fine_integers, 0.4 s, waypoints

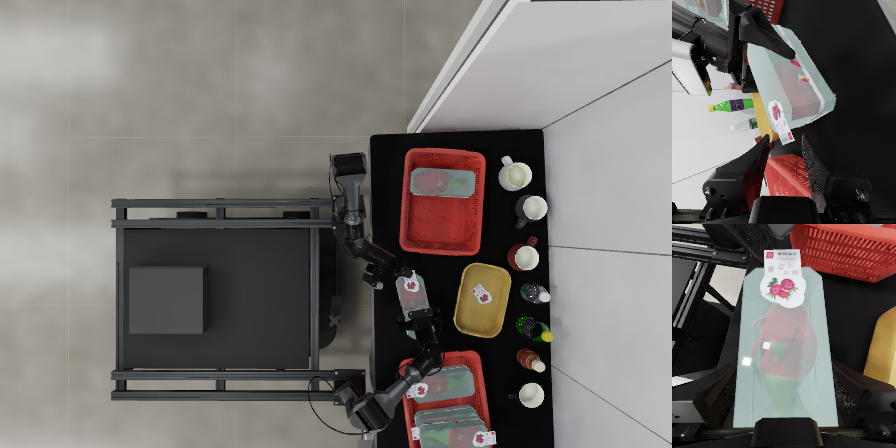R 212 -11 80, -12 56 -82, 98 20 -1, 85. L 172 106 124, 72 -42 -55, -47 29 -83, 40. Camera -14 244 2011, -2 1 -100, 100 -1 -2
21241,-1116,8008,-16630,-20219,-5054,8525,17184,10646,12350,-11845,21079,-11202,4007

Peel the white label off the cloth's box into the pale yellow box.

21246,-1130,8013,-16639,-20222,-5031,7514,17894,9925,12072,-11870,21104,-11342,3960
